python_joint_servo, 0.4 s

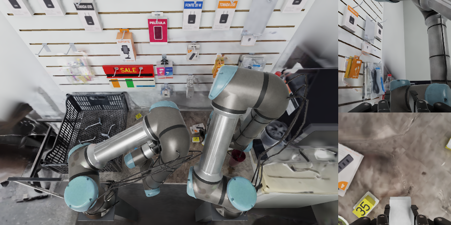R joints 73 -57 144 -175 -88 -148, 368 -268 64, -3 4 -100, -75 -67 0, 33. L joints 19 -22 134 -309 -84 -178, 302 -94 347, 40 -86 31, -91 -42 0, 33. Camera -128 -32 1162, 55 0 -83, 0 -100 0
right.servo_j([1.281, -0.989, 2.511, -3.054, -1.544, -2.589])
right.gripper.move(0.033)
left.servo_j([0.324, -0.392, 2.330, -5.394, -1.466, -3.103])
left.gripper.move(0.033)

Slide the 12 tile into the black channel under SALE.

right.servo_j([1.291, -0.977, 2.527, -3.118, -1.569, -2.636])
right.gripper.move(0.000)
left.gripper.move(0.032)
